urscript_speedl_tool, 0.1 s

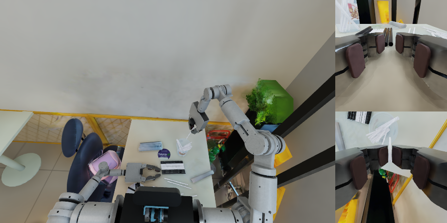R 223 977 634, -2 99 14, -35 -14 93, 19. L -24 1314 413, 99 12 5, 4 4 -100, 33. Camera 1335, 2 77 64, 100 -3 0

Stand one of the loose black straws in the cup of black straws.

speedl(in_tool([0.000, 0.000, 0.000, 0.00, 0.00, 0.00]), a=5) # right
rq_move(209) # right
speedl(in_tool([0.000, 0.000, 0.000, 0.00, 0.00, 0.00]), a=5) # left
rq_move(179) # left
